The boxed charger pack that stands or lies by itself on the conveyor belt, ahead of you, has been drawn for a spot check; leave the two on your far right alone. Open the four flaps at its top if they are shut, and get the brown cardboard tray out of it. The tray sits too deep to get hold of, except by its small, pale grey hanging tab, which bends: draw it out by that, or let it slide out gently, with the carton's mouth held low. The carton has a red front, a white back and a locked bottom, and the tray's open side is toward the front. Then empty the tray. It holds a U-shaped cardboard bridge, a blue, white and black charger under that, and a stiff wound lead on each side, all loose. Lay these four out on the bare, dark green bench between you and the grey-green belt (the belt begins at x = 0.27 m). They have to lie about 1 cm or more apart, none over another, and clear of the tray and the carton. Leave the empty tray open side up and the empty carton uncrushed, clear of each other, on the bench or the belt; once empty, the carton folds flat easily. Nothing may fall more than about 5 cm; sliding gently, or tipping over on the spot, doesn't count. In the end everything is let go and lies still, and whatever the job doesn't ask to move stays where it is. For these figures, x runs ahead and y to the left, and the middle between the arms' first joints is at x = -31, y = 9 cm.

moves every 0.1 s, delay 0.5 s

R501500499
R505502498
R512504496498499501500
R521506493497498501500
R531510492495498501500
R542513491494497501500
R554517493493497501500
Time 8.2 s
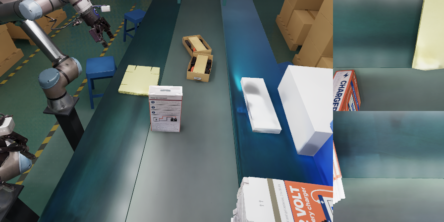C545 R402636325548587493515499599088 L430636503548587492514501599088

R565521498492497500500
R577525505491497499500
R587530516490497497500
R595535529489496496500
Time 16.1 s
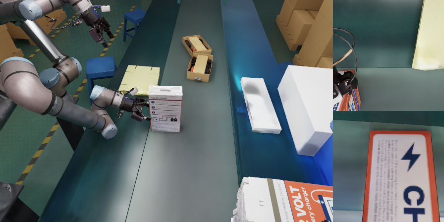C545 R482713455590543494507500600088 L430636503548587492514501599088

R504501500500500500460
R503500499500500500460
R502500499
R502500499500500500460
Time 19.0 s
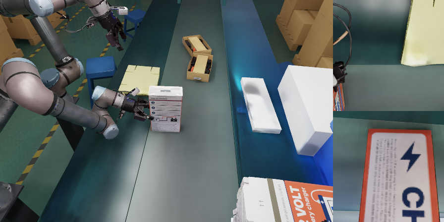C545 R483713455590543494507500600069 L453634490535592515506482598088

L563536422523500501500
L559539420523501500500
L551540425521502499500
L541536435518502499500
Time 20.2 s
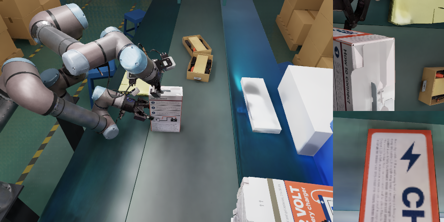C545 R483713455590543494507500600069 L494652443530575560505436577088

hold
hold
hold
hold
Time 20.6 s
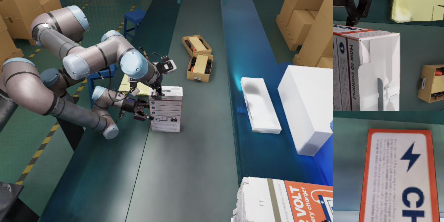C545 R483713455590543494507500600069 L495653442530574560505436576088

L500501501
L500502501
L500503502500500501500
L501503502
L501503502500499501500
L501504503
L501504503500499501500
L501504503
L501504503500499501500
L501504502
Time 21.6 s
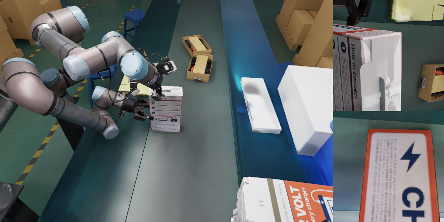C545 R483713455590543494507500600069 L495654442530574560505435576088

L501504502501499502500
L501504502
L501504503
L501504503500498501500
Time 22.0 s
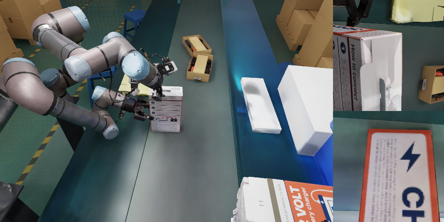C545 R483713455590543494507500600069 L495654443529574561505435576088

L501504503
L501503503
L501503502500499501500
L501503502
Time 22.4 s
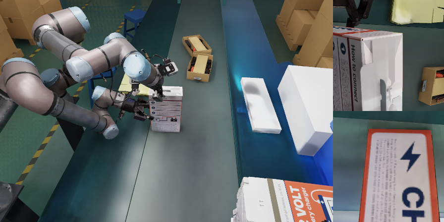C545 R483713455590543494507500600069 L495655443528574561505435576088

L501504502500499501500
L501504503
L501504503500499502500
L501504503
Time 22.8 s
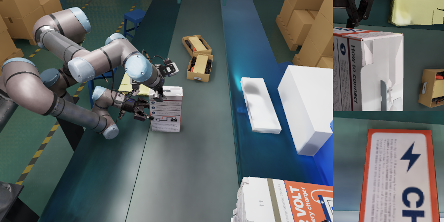C545 R483713455590543494507500600069 L496656444527574562505435576088

L501504503
L501504503501499501500
L501504502
L501504502501499501500
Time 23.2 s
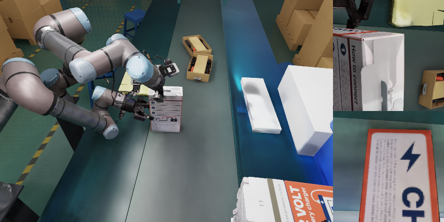C545 R483713455590543494507500600069 L496657444526574562505435576088

L501503503
L501503503500498501500
L501503503
L501504503
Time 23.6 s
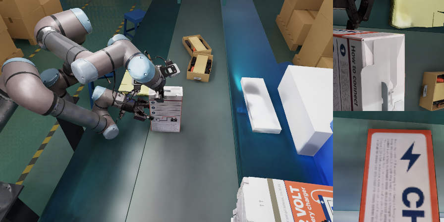C545 R483713455590543494507500600069 L496658444525574562505435576088

L501504503
L501504503500499501500
L501504502
L501504502500499502500
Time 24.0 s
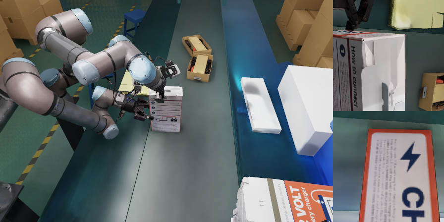C545 R483713455590543494507500600069 L496659445524574563505434575088

L501504502
L501504503
L501504503501499501500
L501504503
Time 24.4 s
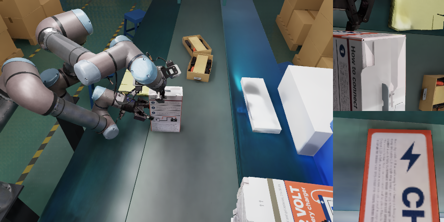C545 R483713455590543494507500600069 L496659445523574563504434575088

L501504503501499501500
L502503502
L502503503
L502503503500499501500
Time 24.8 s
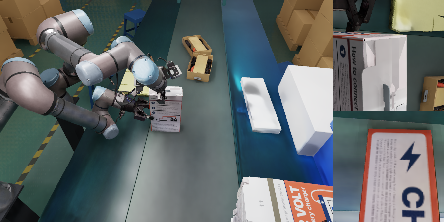C545 R483713455590543494507500600069 L497660446522574563505434575088

L501503503
L501503503500498501500
L501504502
L501504502
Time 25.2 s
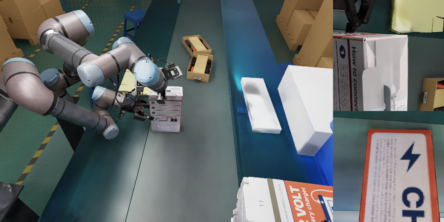C545 R483713455590543494507500600069 L497661446521574564505434575088

L501504502500499501500
L501504502
L501504503500499502500
L501504503
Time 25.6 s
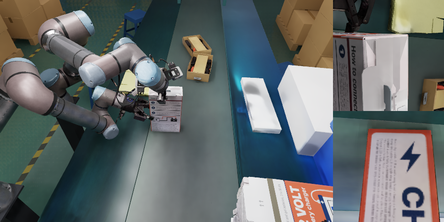C545 R483713455590543494507500600069 L497662447520574564505434575088

L501504503
L501504503
L501503503500499501500
L501503503
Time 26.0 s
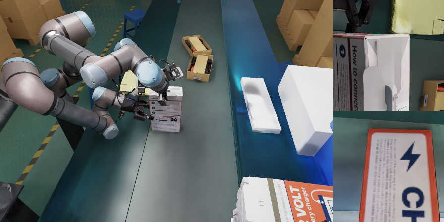C545 R483713455590543494507500600069 L497663447519574564504434575088

L501504502500498501500
L501503502
L501504502
L501504503501499501500
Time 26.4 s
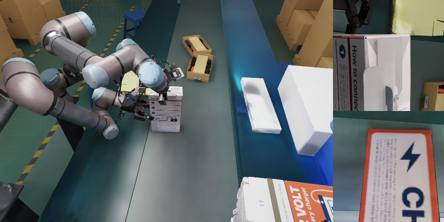C545 R483713455590543494507500600069 L498663447518574565505434575088

L501504503
L501504503501499501500
L501504503
L501503503500499501500
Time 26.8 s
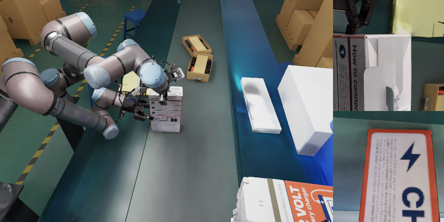C545 R483713455590543494507500600069 L498664448517574565504434575088

L502503503
L501503502500499501500
L501504502
L501504502500499502500
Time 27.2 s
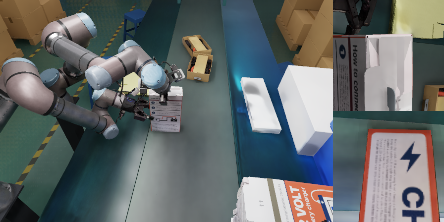C545 R483713455590543494507500600069 L498665448516574566504433574088

L501504503
L501504503
L501504503500498501500
L501504503
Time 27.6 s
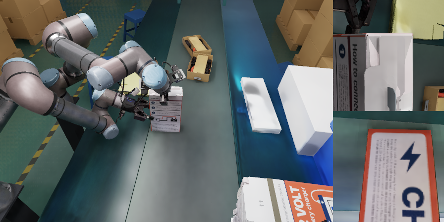C545 R483713455590543494507500600069 L498666449515574566504433574088

L501504503
L501503502500499501500
L501503503
L501503503
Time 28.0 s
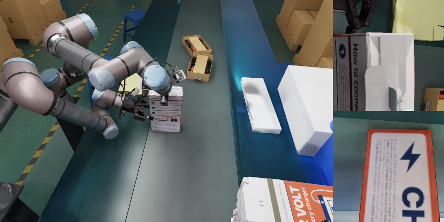C545 R483713455590543494507500600069 L499667449514574566505433574088

L501503503500499501500
L501503503
L501504503
L501503504
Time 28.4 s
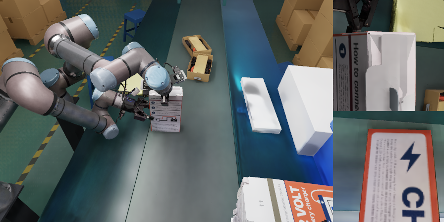C545 R483713455590543494507500600069 L499668450513574566504433574088

L500503503500499501500
L500503504
L500503504
L500502504
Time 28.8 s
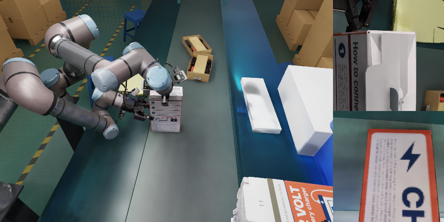C545 R483713455590543494507500600069 L499668450512574566504433574088

L500502505
L500503505
L500502504
L500501504
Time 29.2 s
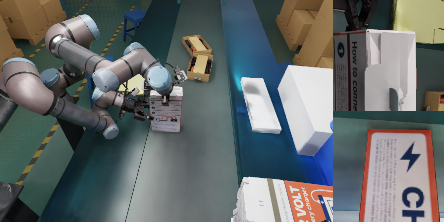C545 R483713455590543494507500600069 L499669451511574566504433574088

L500500505
L500499505
L500499505
L500498505
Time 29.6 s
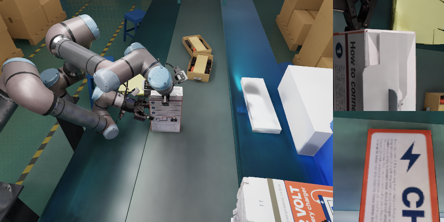C545 R483713455590543494507500600069 L499669452511574566504433574088

L500498505
L500498505
L500498505
L500498505
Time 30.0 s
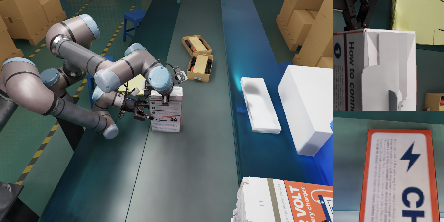C545 R483713455590543494507500600069 L499670452511574566504433574088

L501498505
L501498505
L501499505
L500499505
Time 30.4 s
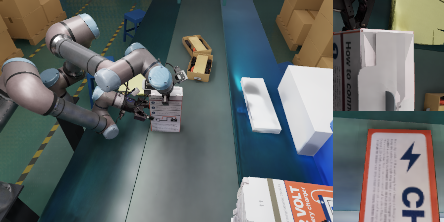C545 R483713455590543494507500600069 L499670453511574566504433574088

L500499505
L500498505
L500498505
L500498505
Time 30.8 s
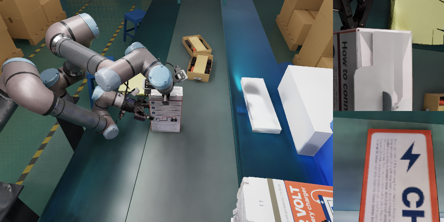C545 R483713455590543494507500600069 L500670454511574566504433574088

L500498505
L500498505
L500498505
L500498504
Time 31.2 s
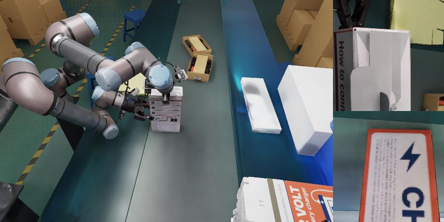C545 R483713455590543494507500600069 L500670455511574566504433574088

L500498505
L500500500
hold
hold
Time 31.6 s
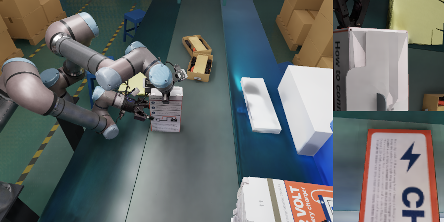C545 R483713455590543494507500600069 L500670456511574566504433574088

hold
L500498499
L500495499
L500491499
L500488499
L500485499
L500484500
L500481503
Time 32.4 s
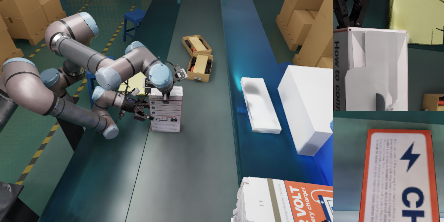C545 R483713455590543494507500600069 L500670456511574566504433574088

L500479507
L500477510
L501476513
L500480512
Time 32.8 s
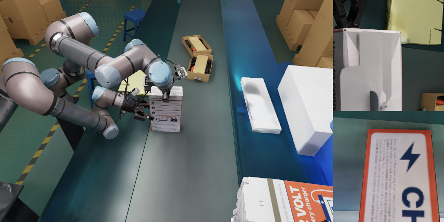C545 R483713455590543494507500600069 L500666456511574566504433574088

L500484509
L500490506
L500494504
L500496503
